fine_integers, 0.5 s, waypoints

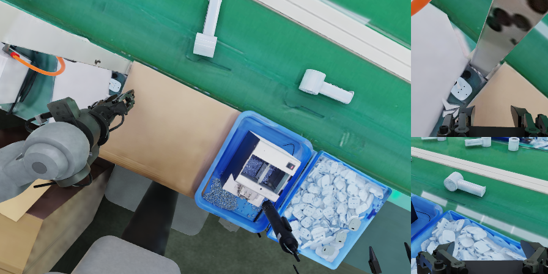R 296 -557 191, 69 43 -58, 52 -85 -1, 89. L 342 217 76, 36 7 -93, 64 -74 20, 51. Camera 436 30 760, -15 -9 -98, 43 -90 1
29564,-55744,19075,-24898,-6990,-12820,8940,34202,21727,7636,28136,10946,5659,5107

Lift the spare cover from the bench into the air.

29564,-55744,19075,-24898,-6990,-12820,8940,33667,26042,2983,28404,16172,4688,5009
